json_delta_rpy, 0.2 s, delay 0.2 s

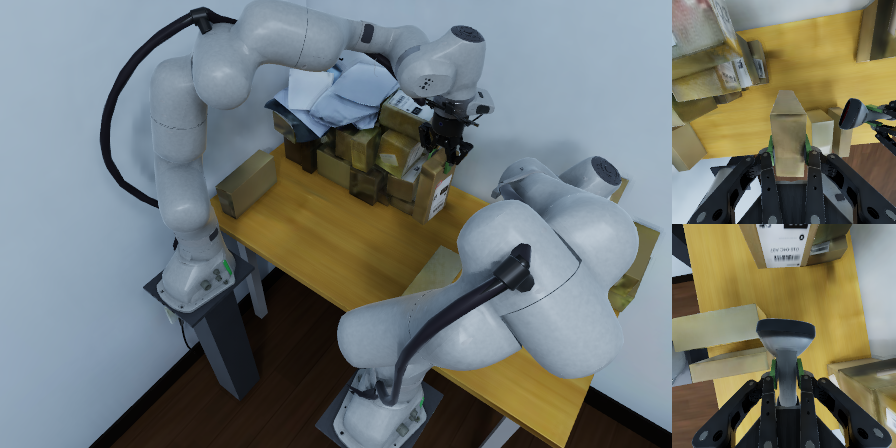R 428 -345 204, 6 35 -93, 99 -14 1, 32. L 456 -127 321, 2 0 -100, -9 -100 0, 44. Camera -408 -445 1113, 52 39 -76, 60 -80 0

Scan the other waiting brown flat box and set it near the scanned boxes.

{"right": {"grip": 0.00}, "left": {"position": {"x": 3.6, "y": -8.2, "z": 0.5}, "rotation": {"roll": 0.2, "pitch": -0.1, "yaw": -1.7}, "grip": 0.04}}
